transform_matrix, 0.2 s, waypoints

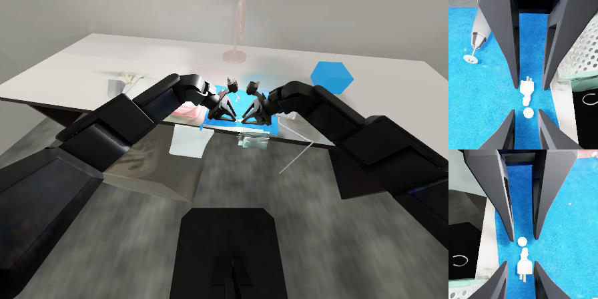R 559 -54 21, 11 72 -69, 98 -17 -2, 25. L 569 -11 21, -9 -76 -65, -99 10 2, 21. Base. Camera 219 25 376, 50 0 -86, 0 -100 0
right matrix: 0.132 0.985 0.115 0.559 0.673 -0.174 0.719 -0.054 0.728 -0.018 -0.685 0.021; gripper: 0.025
left matrix: -0.051 -0.995 -0.090 0.569 -0.645 0.102 -0.758 -0.011 0.763 0.019 -0.646 0.021; gripper: 0.021
base: 0.000 0.000 0.000

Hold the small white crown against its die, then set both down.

right matrix: 0.132 0.985 0.115 0.555 0.673 -0.174 0.719 -0.055 0.728 -0.018 -0.685 0.038; gripper: 0.027
left matrix: -0.069 -0.993 -0.092 0.570 -0.641 0.115 -0.759 -0.004 0.764 0.006 -0.645 0.040; gripper: 0.022
base: -0.001 0.000 0.000
